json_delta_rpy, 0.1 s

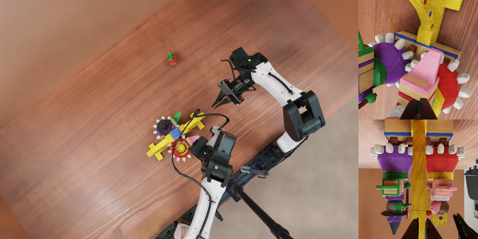R 293 -136 160, -2 88 -47, -100 -1 2, 5. L 225 6 183, 47 1 -88, -87 -17 -47, 0. Camera 253 65 1273, 7 -6 -100, -61 -79 0

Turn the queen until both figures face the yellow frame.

{"right": {"position": {"x": -0.7, "y": 0.8, "z": 1.9}, "rotation": {"roll": 0.0, "pitch": -0.7, "yaw": 0.1}}, "left": {"position": {"x": 4.7, "y": -1.9, "z": -3.3}, "rotation": {"roll": 3.4, "pitch": -0.8, "yaw": -2.8}}}
